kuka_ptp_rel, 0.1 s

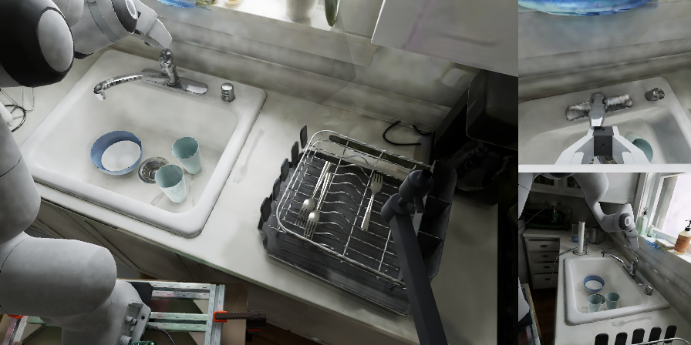R joints -1 24 2 -109 -24 149 94, 686 -5 214, 31 -20 -93, -49 -87 2, 0. Camera -113 -349 848, 51 2 -86, 4 -100 0

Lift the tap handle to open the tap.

PTP_REL {A1 0.58, A2 -1.39, A3 -0.17, A4 -2.25, A5 -0.68, A6 0.71, A7 1.16}
